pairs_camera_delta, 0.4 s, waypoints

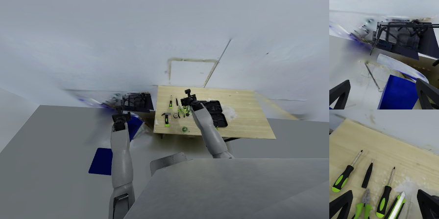R 203 -105 864, -13 -40 91, 95 -32 0, 89. L -362 42 798, -31 -33 89, 95 -16 27, 89. Base. Head -15 62. Camera 911, 0 -47 -88

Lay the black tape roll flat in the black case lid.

R: position x=+0 y=+0 z=+0 rotation rx=-0.1 ry=+0.0 rz=+0.0 | L: rotation rx=-0.1 ry=+0.0 rz=+0.0 grip=-1 | base forward=+19 left=+5 turn_left=+0.8
